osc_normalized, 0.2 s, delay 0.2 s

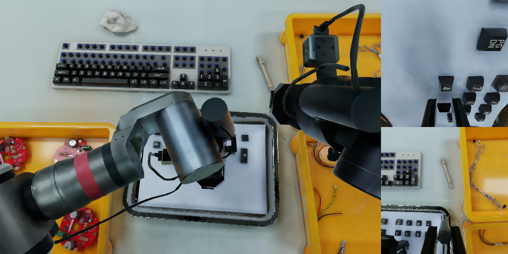R 316 -183 177, 47 -1 -88, -3 -100 0, 14. L 224 -53 23, -2 -27 -96, 100 -8 0, 16. Camera 139 4 604, 29 1 -96, 0 -100 -1

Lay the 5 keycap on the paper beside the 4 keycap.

[0.000, 0.000, 0.000, 0.000, 0.000, 0.000, 1.00, 0.000, 0.002, -0.001, 0.000, 0.000, 0.000, 1.00]
